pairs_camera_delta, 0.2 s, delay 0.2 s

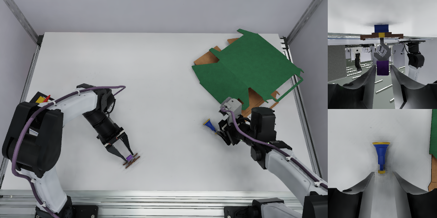R 209 72 850, -52 -25 81, 73 -63 28, 32. L -124 154 793, 49 76 42, 76 -61 23, 20. Camera 860, 0 -42 -91

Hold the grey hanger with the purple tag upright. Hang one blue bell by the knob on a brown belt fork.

R: position x=-8 y=+1 z=+10 rotation rx=+0.9 ry=-3.0 rz=-0.9 grip=-1 | L: position x=-1 y=+0 z=+2 rotation rx=+0.2 ry=-0.6 rz=+0.4 grip=+39
